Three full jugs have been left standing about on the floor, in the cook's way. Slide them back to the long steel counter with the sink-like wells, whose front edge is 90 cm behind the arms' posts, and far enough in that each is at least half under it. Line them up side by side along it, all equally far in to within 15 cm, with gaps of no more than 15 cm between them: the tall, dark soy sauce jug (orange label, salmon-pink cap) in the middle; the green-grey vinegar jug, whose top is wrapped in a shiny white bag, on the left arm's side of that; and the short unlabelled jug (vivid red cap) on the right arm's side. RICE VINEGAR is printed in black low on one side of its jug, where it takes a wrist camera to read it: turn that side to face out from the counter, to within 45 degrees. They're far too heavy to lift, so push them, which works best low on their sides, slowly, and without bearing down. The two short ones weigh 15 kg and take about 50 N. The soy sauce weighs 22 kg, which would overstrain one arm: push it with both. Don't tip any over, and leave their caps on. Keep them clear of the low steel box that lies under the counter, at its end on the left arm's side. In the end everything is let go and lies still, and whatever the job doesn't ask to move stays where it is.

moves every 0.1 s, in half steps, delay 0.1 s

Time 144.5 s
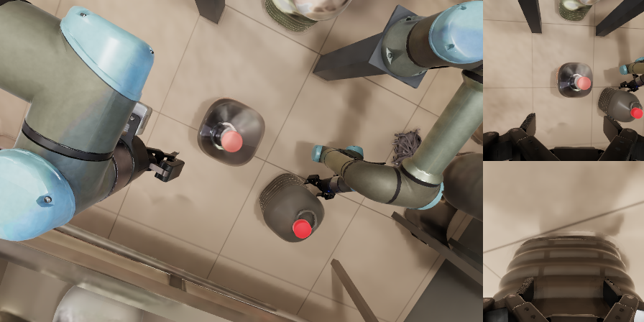C604 R601854127458583463568501427087 L465639222511599495590488457087

R494490492496500502500
R489484485495502502500
R487482482
R489486485
R490484483
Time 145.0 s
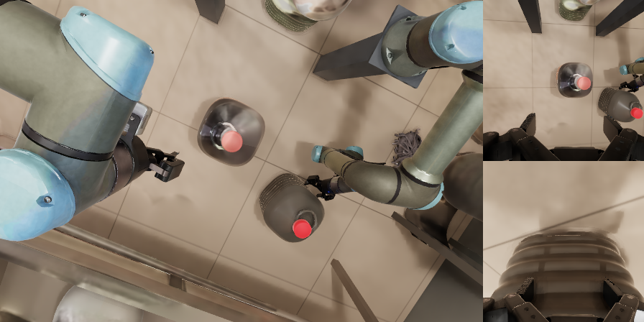C604 R600853126457582462568501426088 L465639222511599495590488457087

R489480481
R486480478
R483480477
R480482476
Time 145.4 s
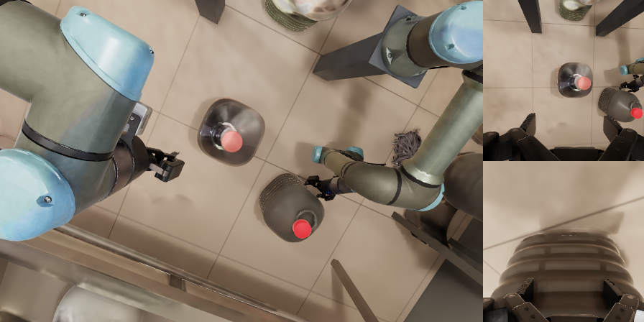C604 R600853126458583462568501427088 L465639222511599495590488457087

R480480474
R479480472
R477476469
R476480471
